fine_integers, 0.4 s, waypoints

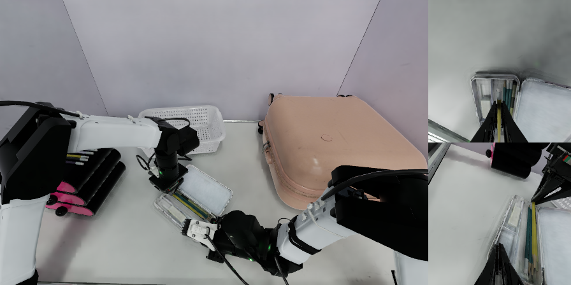R 170 52 26, 36 80 -47, 92 -24 31, 0. L 296 143 48, 0 4 -100, 80 -60 -3, 5. Camera -88 6 601, 75 0 -66, 2 -100 2
17000,5202,2589,-17571,-16415,-13259,0,29624,14320,4789,-27766,-13880,-229,483

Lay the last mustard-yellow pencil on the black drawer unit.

17019,5212,2610,-17570,-16400,-13267,0,29295,14254,10447,-28088,-14051,-478,0
